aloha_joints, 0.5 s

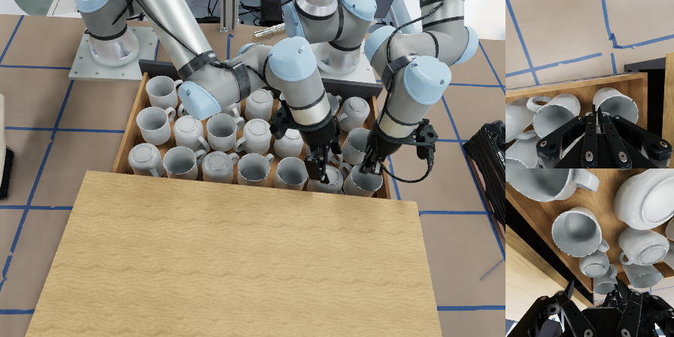R joints 128 -57 89 -151 -78 157, 498 252 136, 22 44 -87, -89 45 0, 87. L joints -75 -95 -125 -47 88 -63, 469 357 87, 4 -1 -100, 97 -22 4, 6. Camera 878 14 795, -49 7 -87, 2 100 7
[-1.312, -1.656, -2.184, -0.827, 1.545, -1.098, 0.07, 2.232, -0.989, 1.560, -2.633, -1.356, 2.744, 1.00]

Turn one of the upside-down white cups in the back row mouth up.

[-1.311, -1.647, -2.178, -0.842, 1.544, -1.097, 0.20, 2.236, -0.948, 1.572, -2.687, -1.358, 2.748, 1.00]
